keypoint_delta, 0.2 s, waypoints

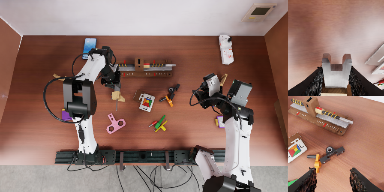R 248 690 257, -44 64 63, 85 8 51, 37. L -152 848 337, 25 94 -23, 97 -25 7, 30. Camera 903, 0 95 31, 100 0 0

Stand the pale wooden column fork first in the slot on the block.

R500500500500500500500500500 L501479500471510512529496516
